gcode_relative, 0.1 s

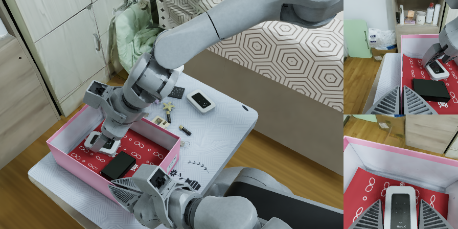R 653 152 51, 47 16 -87, 32 -95 0, 62. L 497 249 101, 85 6 -52, 7 -100 0, 4. Camera 191 442 787, 37 -50 -78, -80 -60 0

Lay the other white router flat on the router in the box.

T1 G91 G1 X-1.7 Y-4.5 Z22.3 A0.0 B-0.2 C1.0 S63.6
T2 G91 G1 X0.0 Y0.0 Z0.0 A0.0 B0.0 C0.0 S0.0
